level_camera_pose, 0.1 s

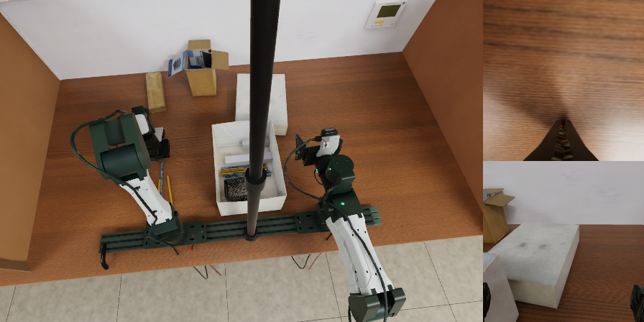R 213 702 450, -21 8 98, 98 5 20, 93. L -324 877 463, -1 100 6, 99 0 13, 4. Camera 890, -1 89 46, 100 2 0
R553676362479508598598505520093 L419719366499600506599500513004

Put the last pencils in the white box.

R553675362 L420719360499600506599500512003
